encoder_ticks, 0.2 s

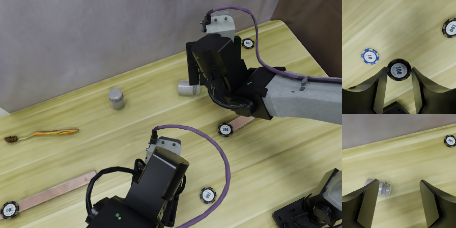R joints 25 90 49 3 37 21, 399 -175 119, 83 -27 -48, -28 -96 5, 66. L joints -53 68 43 -40 -7 -16, 153 71 86, 35 -27 -90, -59 -81 1, 39. Camera 56 80 702, 40 -18 -90, -41 -91 0
2333,3068,2607,2088,2468,2285,66,1440,2819,2539,1593,1968,1864,39

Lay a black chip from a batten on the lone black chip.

2294,3017,2552,2200,2331,2181,65,1327,2886,2604,1591,1873,1719,26
